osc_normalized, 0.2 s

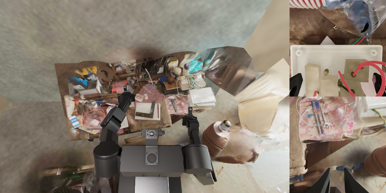R 398 -279 130, 66 1 -75, 0 -100 -1, 19. L 620 212 34, 33 13 -93, 20 -98 -7, 98. Camera -184 15 1275, 56 2 -83, 1 -100 -2

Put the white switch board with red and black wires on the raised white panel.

[0.000, 0.000, 0.000, 0.000, 0.000, 0.000, 0.60, 0.000, 0.000, 0.000, 0.000, 0.000, 0.000, -0.16]
